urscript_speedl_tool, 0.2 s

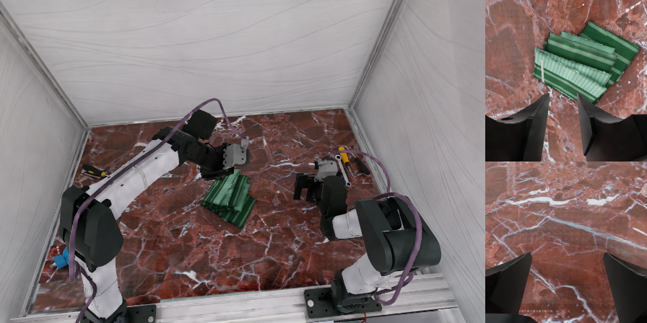R 220 806 472, -11 38 92, 99 5 9, 89. L -70 696 449, 57 81 17, 0 20 -98, 32. Camera 854, -1 82 57, 100 1 0

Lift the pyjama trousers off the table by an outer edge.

speedl(in_tool([0.000, 0.000, 0.000, 0.00, 0.00, 0.00]), a=5) # right
rq_move(0) # right
speedl(in_tool([-0.136, 0.059, 0.051, -0.72, -0.10, 0.47]), a=5) # left
rq_move(163) # left
